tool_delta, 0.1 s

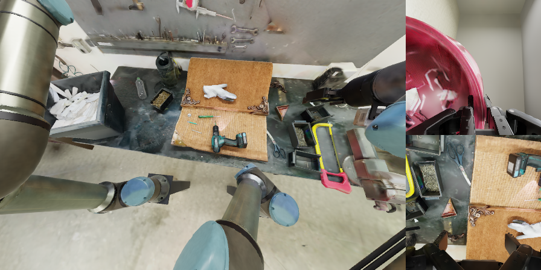R 391 349 265, 4 89 46, -100 -1 10, 88. L -818 165 415, -96 16 -21, -14 -99 -9, 18. Camera 758, -4 93 38, 100 5 0

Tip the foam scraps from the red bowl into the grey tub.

L495476493472496499482
